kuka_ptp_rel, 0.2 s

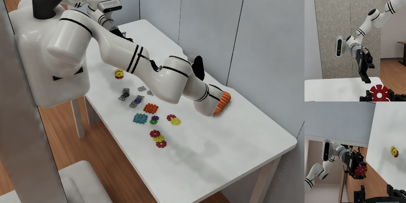R joints 47 80 12 43 8 84 -53, 286 -52 242, -14 97 -19, 17 -16 -97, 49. L joints -24 -85 124 61 33 76 -65, 284 60 245, -1 -98 -21, -100 1 1, 38. Camera -185 -890 909, 39 65 -65, 86 -52 0

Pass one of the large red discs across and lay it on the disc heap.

R: PTP_REL {A1 6.21, A2 -1.94, A3 -2.60, A4 -2.67, A5 -5.77, A6 1.00, A7 -2.64}
L: PTP_REL {A1 -0.99, A2 7.39, A3 1.59, A4 5.10, A5 3.58, A6 -4.03, A7 -5.21}
L: GRIP(27.1)
